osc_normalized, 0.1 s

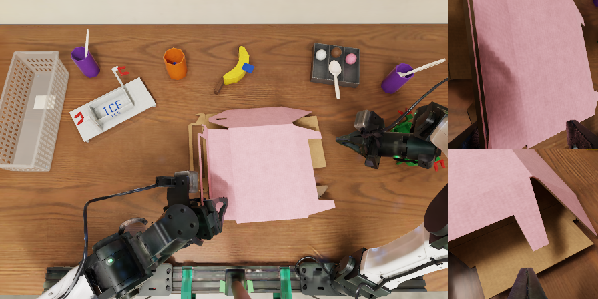R 322 -263 101, 30 78 -55, 93 -37 -2, 0. L 161 53 153, 54 -55 -64, -9 -79 60, 57. Camera 61 33 788, 33 -1 -94, 0 -100 1

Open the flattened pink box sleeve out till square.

[0.000, 0.000, 0.000, 0.000, 0.000, 0.000, 1.00, -0.002, -0.004, -0.008, 0.000, -0.044, 0.028, 0.03]
